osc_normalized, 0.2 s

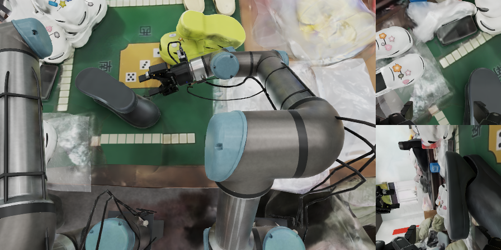R 485 194 168, -29 94 -18, -7 -20 -98, 86. L 421 508 295, -1 0 -100, 88 -47 -1, 88. Camera 74 6 975, 33 4 -94, 5 -100 -2

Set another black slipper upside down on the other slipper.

[-0.005, -0.002, 0.010, 0.000, 0.000, 0.000, -0.99, 0.000, 0.000, 0.000, 0.000, 0.000, 0.000, -0.99]
